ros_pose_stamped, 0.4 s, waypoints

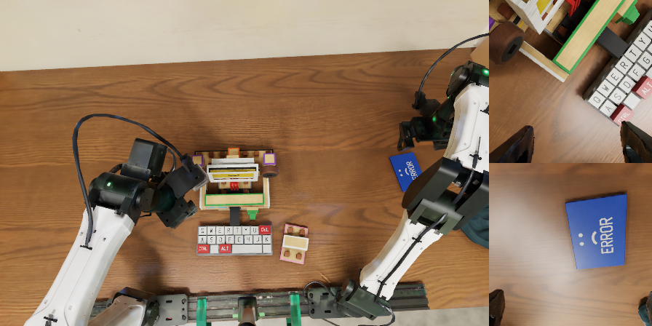R 364 -458 138, -10 4 -99, -1 -100 -4, 91. L 235 134 182, 15 -32 -94, -79 -60 8, 59. Camera 48 -5 911, 35 0 -94, -4 -100 -1
right_pose: {position: {x: 0.3635, y: -0.4576, z: 0.1382}, orientation: {x: -0.998, y: 0.005, z: 0.052, w: 0.018}}
right_gripper: {position: 0.0912}
left_pose: {position: {x: 0.2353, y: 0.1336, z: 0.1819}, orientation: {x: 0.884, y: -0.431, z: 0.140, w: 0.111}}
left_gripper: {position: 0.0590}

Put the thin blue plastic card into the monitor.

right_pose: {position: {x: 0.3819, y: -0.4769, z: 0.0923}, orientation: {x: -0.995, y: -0.044, z: 0.083, w: -0.016}}
right_gripper: {position: 0.0926}
left_pose: {position: {x: 0.2561, y: 0.1791, z: 0.1894}, orientation: {x: 0.928, y: -0.346, z: 0.133, w: 0.046}}
left_gripper: {position: 0.0593}
